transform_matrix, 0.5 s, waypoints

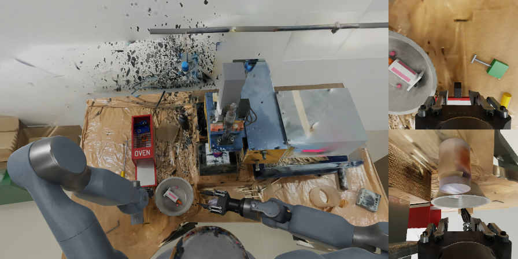R 299 -20 115, 32 87 -38, -94 34 1, 42. L 354 216 55, 34 2 -94, -5 100 0, 40. Camera 48 24 1187, 47 -3 -88, -5 -100 1
right matrix: -0.136 -0.939 0.317 0.299 -0.352 0.345 0.870 -0.020 -0.926 0.007 -0.377 0.115; gripper: 0.042
left matrix: -0.940 -0.048 0.338 0.354 -0.044 0.999 0.017 0.216 -0.339 0.001 -0.941 0.055; gripper: 0.040

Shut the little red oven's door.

right matrix: -0.135 -0.939 0.317 0.299 -0.353 0.345 0.870 -0.020 -0.926 0.006 -0.378 0.115
left matrix: -0.939 -0.049 0.340 0.365 -0.047 0.999 0.017 0.216 -0.340 0.000 -0.940 0.022
